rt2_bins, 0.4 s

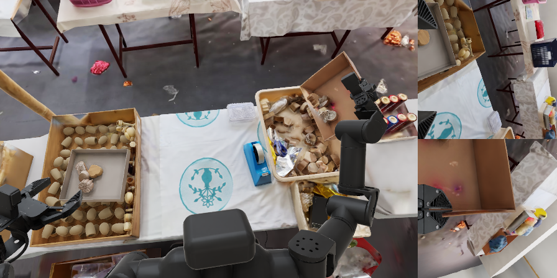R 667 -631 331, 81 -35 -47, 11 -70 71, 3. L 267 435 434, 75 -31 -58, -39 -92 -1, 108. Camera 56 3 1185, 41 0 -91, -4 -100 -2

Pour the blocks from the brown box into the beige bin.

0 121 169 142 57 114 135 255 128 128 128 128 128 128 0
